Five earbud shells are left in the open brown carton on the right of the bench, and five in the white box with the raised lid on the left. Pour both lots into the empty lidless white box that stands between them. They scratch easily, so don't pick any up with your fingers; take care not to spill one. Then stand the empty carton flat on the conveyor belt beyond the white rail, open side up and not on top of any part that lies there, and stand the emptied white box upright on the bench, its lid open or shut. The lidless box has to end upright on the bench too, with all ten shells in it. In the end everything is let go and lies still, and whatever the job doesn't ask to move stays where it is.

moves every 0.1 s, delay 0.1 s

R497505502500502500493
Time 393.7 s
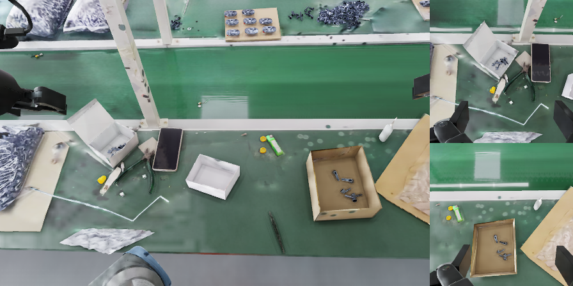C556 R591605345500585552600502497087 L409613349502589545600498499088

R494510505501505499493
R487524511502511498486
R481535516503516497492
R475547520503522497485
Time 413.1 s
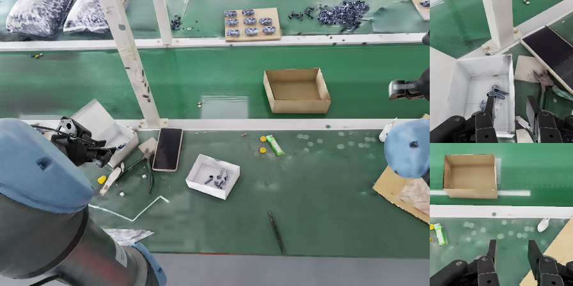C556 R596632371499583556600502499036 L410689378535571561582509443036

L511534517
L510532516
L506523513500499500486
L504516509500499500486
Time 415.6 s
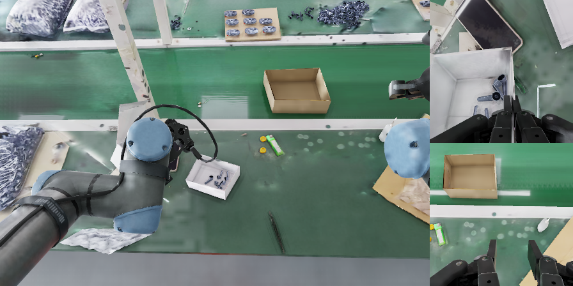C556 R596632371499583556600502499036 L450677351474590534561543434003

L549502481499505528498
L544503485500504523498
L540503489500504519498
L527503493500503511498
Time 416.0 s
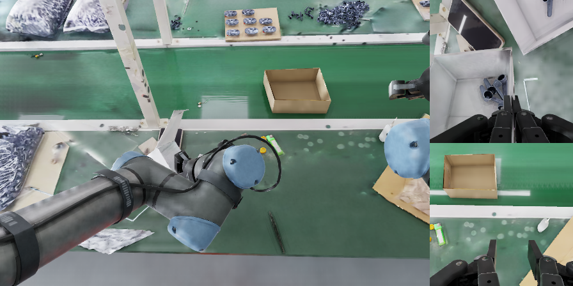C556 R596632371499583556600502499036 L467677344447577535540559430003

L520503496500502507498
L508502499
L504501500
hold
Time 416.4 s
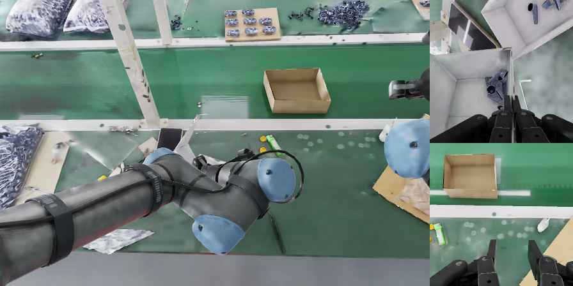C556 R596632371499583556600502499036 L474678342442573537533562429003

hold
L501500501499500504498
L502500502498500507498
L505503505496500515498
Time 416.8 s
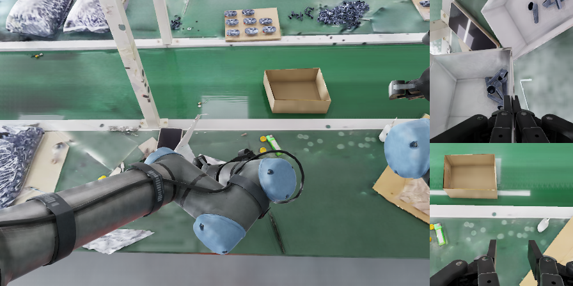C556 R596632371499583556600502499036 L474678343440571536532563429003

L507505507494501521498
L510508508492501526498
L511508507492501526498
L511506508488500523498
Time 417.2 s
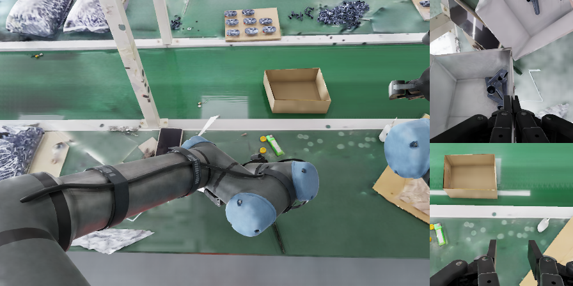C556 R596632371499583556600502499036 L476680345423555532514563424003

L510503508484499520498
L510501509482498517498
L509501509483497516498
L509501509485497515498
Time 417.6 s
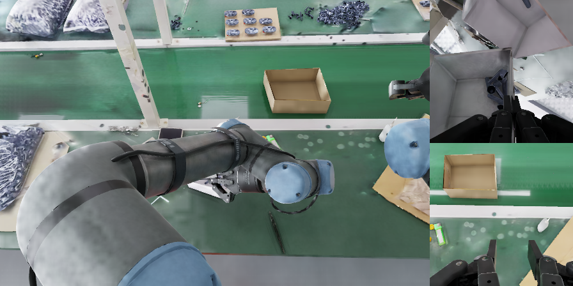C556 R596632371499583556600502499036 L480681348410538522500549413003

L508501508485496515498
L509501508486495514498
L509501509486495514498
L509502509486494514498
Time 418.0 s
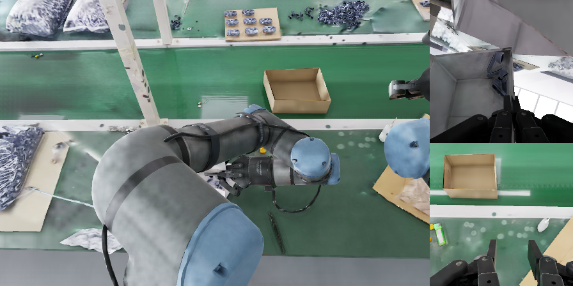C556 R596632371499583556600502499036 L484681351403524511497531405003

L508502508486494514498
L508500508487493514498
L508498508488493515498
L507495508489493514498
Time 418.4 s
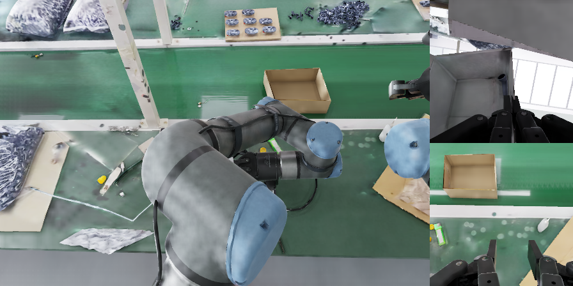C556 R596632371499583556600502499036 L487681354400506501500514401003

L506494507490494512498
L504494505493495508498
L503496503495497505498
L501498501498498502498
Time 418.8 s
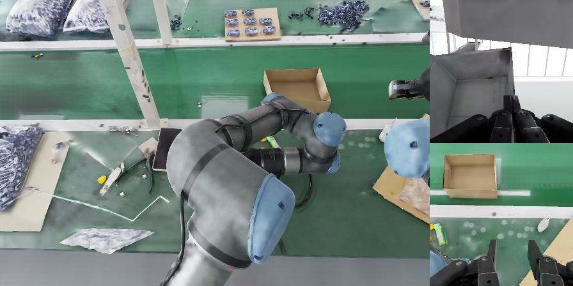C556 R596632371499583556600502499036 L489679357401492494506504400003

hold
hold
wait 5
L498499500501500497498
L496498500502500494498
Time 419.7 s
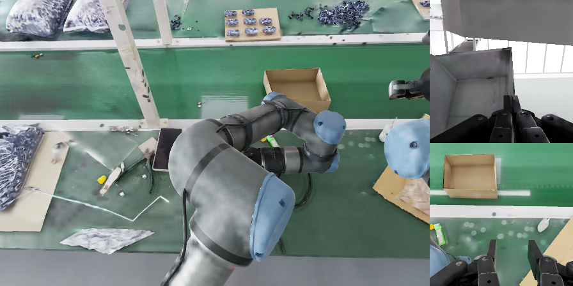C556 R596632371499583556600502499036 L489679357401491493507502400003

L490495498504500485498
L486493496506500478498
L478490494508499470498
L473491493509498468498
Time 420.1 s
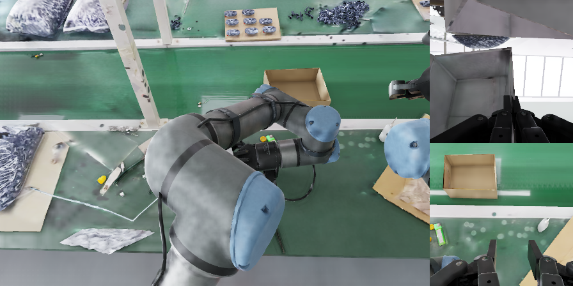C556 R596632371499583556600502499036 L486678356401512492509506401003

L467493492509497466498
L466496491510496466498
L463499491510495466498
L462501491511495467498
